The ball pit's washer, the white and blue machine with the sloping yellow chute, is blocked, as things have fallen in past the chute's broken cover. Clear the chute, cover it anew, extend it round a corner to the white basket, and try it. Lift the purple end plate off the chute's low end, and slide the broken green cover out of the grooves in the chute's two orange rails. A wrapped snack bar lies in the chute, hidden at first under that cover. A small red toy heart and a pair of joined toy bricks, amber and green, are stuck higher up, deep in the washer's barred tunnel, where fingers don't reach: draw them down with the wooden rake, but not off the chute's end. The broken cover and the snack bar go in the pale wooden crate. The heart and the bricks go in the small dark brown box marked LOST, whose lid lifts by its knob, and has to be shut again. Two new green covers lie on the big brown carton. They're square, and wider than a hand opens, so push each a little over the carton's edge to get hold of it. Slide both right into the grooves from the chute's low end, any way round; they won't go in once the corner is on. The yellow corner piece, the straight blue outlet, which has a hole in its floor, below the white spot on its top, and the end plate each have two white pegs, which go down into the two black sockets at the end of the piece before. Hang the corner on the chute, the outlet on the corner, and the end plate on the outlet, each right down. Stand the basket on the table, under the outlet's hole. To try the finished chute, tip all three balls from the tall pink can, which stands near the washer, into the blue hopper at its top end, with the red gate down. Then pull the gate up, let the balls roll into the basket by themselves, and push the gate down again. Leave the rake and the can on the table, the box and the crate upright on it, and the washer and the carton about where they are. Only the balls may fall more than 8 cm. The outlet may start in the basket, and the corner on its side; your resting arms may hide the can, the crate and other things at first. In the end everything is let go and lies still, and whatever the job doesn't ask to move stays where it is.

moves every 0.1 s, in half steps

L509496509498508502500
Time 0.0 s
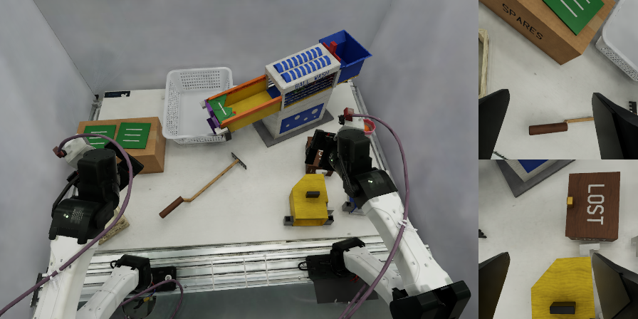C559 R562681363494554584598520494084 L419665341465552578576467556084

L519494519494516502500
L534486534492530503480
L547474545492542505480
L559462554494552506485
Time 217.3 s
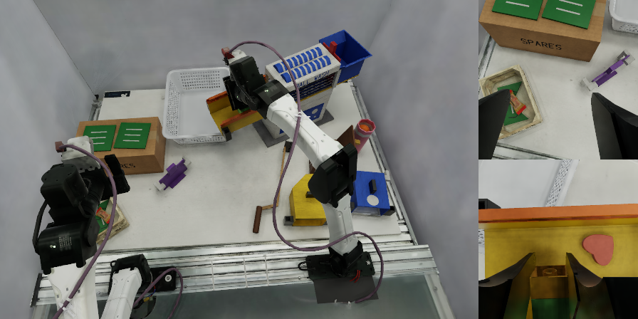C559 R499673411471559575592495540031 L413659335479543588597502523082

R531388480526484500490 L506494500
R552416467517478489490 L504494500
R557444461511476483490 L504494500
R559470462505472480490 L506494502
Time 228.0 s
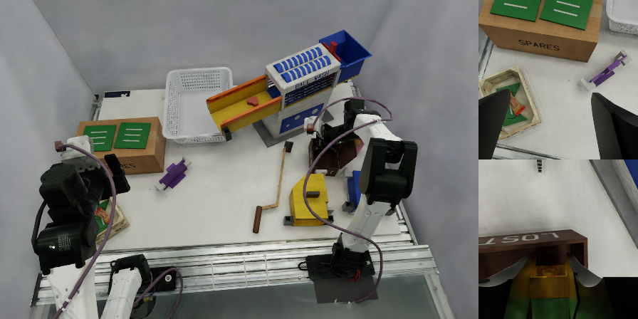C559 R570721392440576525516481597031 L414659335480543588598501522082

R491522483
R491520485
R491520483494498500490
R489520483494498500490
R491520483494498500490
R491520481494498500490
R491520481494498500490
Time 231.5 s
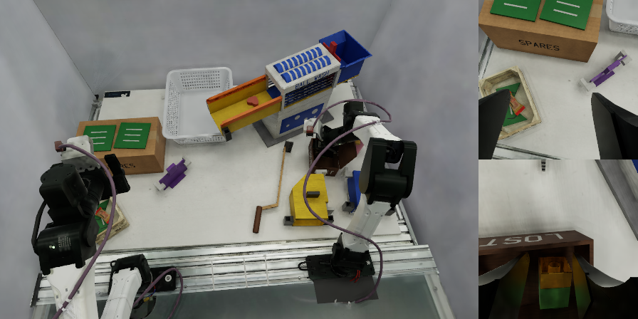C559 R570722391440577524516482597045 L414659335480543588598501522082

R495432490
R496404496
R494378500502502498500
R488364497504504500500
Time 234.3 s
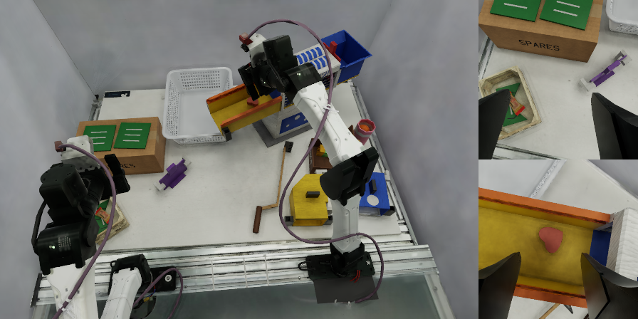C559 R513663414460559570581488557061 L414659335480543588598501522082

R487508551511532519500
R491504546511528517500
R491496542511526515500
R492496536511522511500
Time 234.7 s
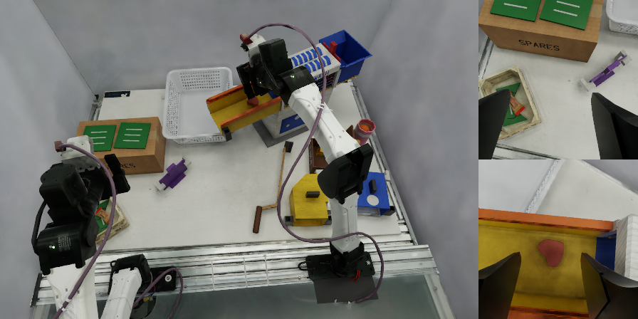C559 R511666417462557573586492550061 L414659335480543588598501522082

R494500530511520509500
R496502526512518507500
R498502524510518507500
R499490522511516509500
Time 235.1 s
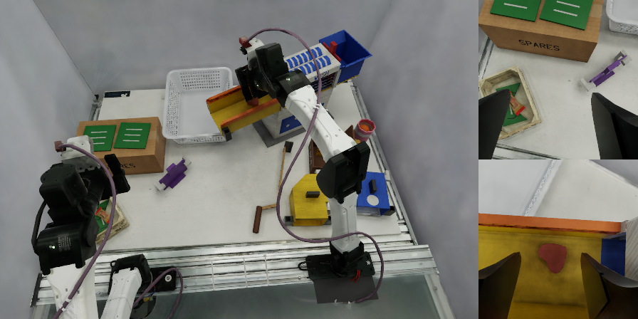C559 R510670419464557574588494548061 L414659335480543588598501522082

R499478522513516509500
R501480520514514507500
R503478516512514505500
R503476516512512505500
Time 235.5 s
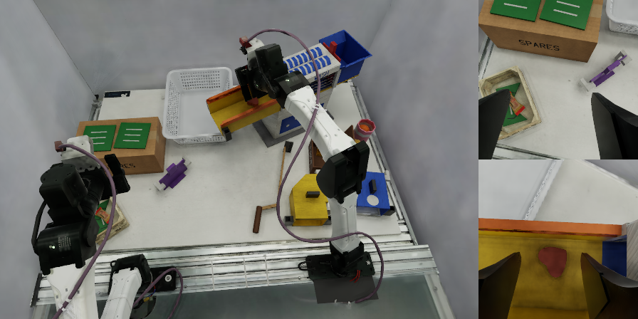C559 R510671419464556574588494547061 L414659335480543588598501522082

R503474514512512505500
R501474514512512505500
R503474514512512505500
R503474514512512505500
R501474514512512505500
R503474514512512505500
R503474514512512505500
R503474514512512505500
R503474514512512505500
R501474514512512505500
R501476512512512505500
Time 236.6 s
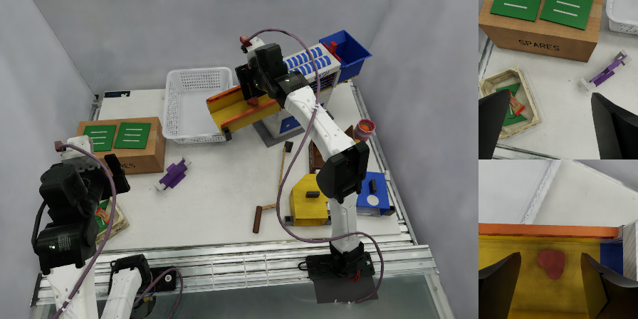C559 R510670421465555576589494545061 L414659335480543588598501522082

R501480508508508503500
R504486504506506502500
R504484504506506502500
R504484504506504502500
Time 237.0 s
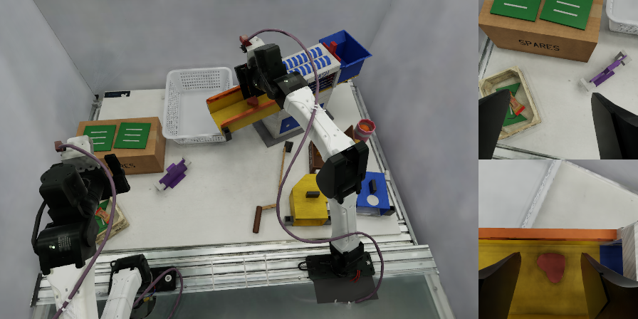C559 R510670421466554577590494544061 L414659335480543588598501522082

R504484502504504502500
R504486502504504502500
R504486502
R504486500
R504486500
R504486502
R504498502500504498492
R504510502496504496492
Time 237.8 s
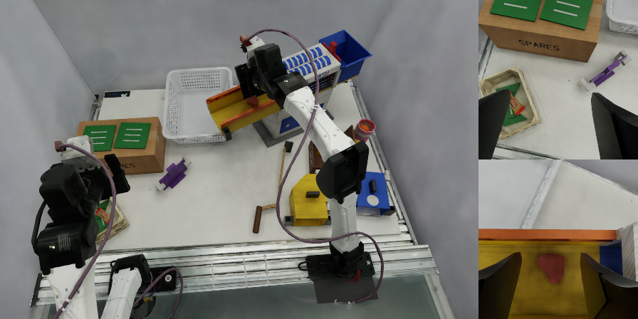C559 R510669421466553577590494543057 L414659335480543588598501522082

R504522502490504493494
R504532502487504491500
R506540502485504491500
R506542498483504489500
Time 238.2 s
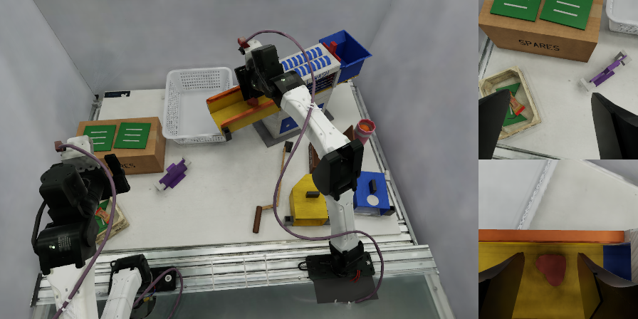C559 R509674422468559574590494544054 L414659335480543588598501522082

R508540497483504489500
R508534499485504491500
R508524497488504493500
R508522495488504493500
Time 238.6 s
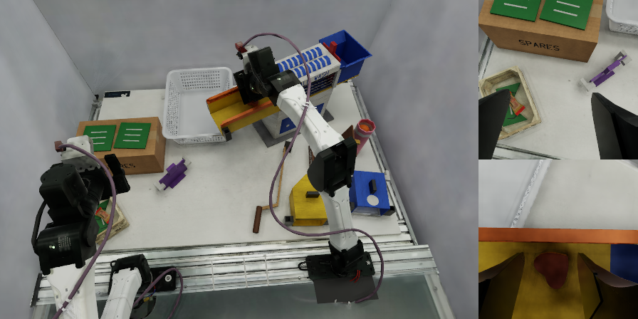C559 R509680422470565570590493544054 L414659335480543588598501522082

R508516497490504493500
R506514498490504493500
R508516499490504493500
R508518497490504493500
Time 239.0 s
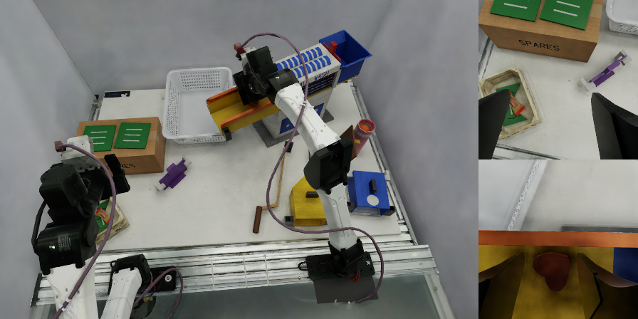C559 R509682422472568568589493544054 L414659335480543588598501522082

R510520495490504493500
R510516495492504496500
R508514497492504496500
R506506498494504496500
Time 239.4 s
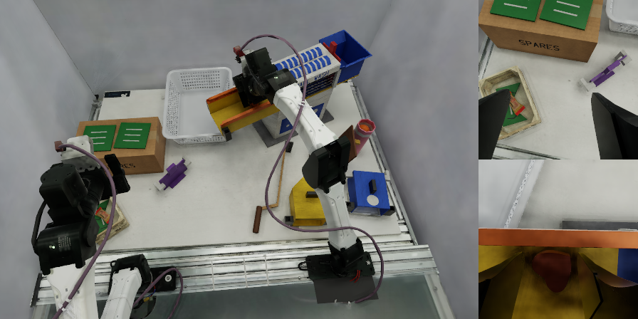C559 R510685421473571565589493544054 L414659335480543588598501522082

R506504500
R508504499
R508502497
R508498497
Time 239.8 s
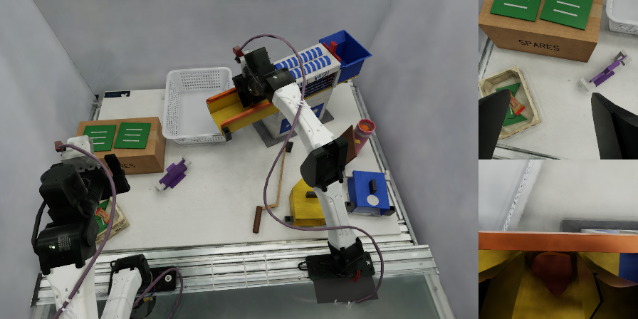C559 R510686421473572564589493544054 L414659335480543588598501522082

R508498499
R508498499
R506498498
R506498498
R506498498
R508498499
R508498499
R506498500
R506498500
R506498500
